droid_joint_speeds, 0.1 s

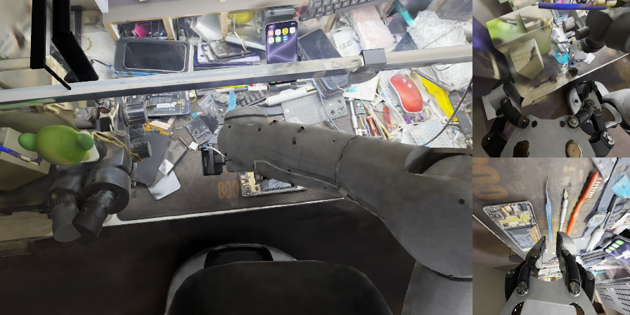R joints 51 -93 -50 -97 22 -18 53, 401 -58 47, 16 -16 -97, 99 5 16, 19. L joints -17 51 -16 -125 -24 -33 -63, 250 459 270, 75 -28 -60, -35 -94 0, 120. Camera 203 9 836, 23 -1 -97, -4 -100 0

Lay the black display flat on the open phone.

[0.00, 0.00, 0.03, 0.00, -0.01, 0.00, -0.01, 0.84, 0.00, 0.00, 0.00, 0.00, 0.00, 0.00, 0.00, 0.00]
